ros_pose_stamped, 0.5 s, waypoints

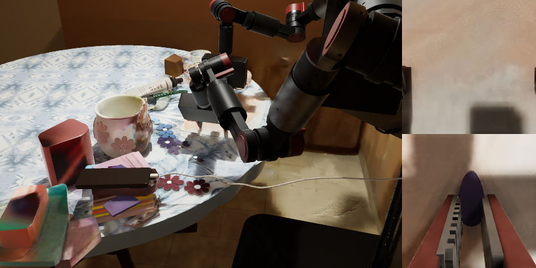R 360 -296 15, 1 1 -100, 100 0 1, 10. L 356 -143 16, 1 -60 -80, -100 -1 0, 70. Camera 80 914 666, 24 -81 -53, -96 -28 -1
right_pose: {position: {x: 0.3604, y: -0.2963, z: 0.0147}, orientation: {x: -0.706, y: -0.708, z: -0.009, w: 0.001}}
right_gripper: {position: 0.0098}
left_pose: {position: {x: 0.3557, y: -0.1432, z: 0.0164}, orientation: {x: 0.674, y: -0.667, z: 0.226, w: 0.223}}
left_gripper: {position: 0.0700}

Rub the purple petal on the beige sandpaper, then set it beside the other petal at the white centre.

right_pose: {position: {x: 0.3604, y: -0.2743, z: 0.0143}, orientation: {x: -0.707, y: -0.707, z: -0.004, w: 0.000}}
right_gripper: {position: 0.0000}
left_pose: {position: {x: 0.3557, y: -0.1432, z: 0.0166}, orientation: {x: 0.674, y: -0.666, z: 0.227, w: 0.223}}
